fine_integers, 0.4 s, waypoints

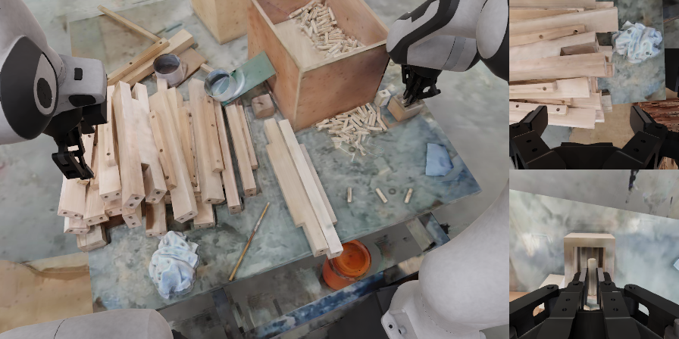R 527 -457 74, 1 1 -100, -96 -28 -1, 8. L 337 299 315, 2 1 -100, -100 1 -2, 85. Camera -67 72 882, 48 -8 -87, -18 -98 -1
52730,-45726,7368,-25062,18821,-19,828,33691,29925,31487,-22000,22133,-212,8491

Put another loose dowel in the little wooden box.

53247,-46229,7168,-24861,19197,74,1921,33691,29925,31487,-22000,22133,-212,8491
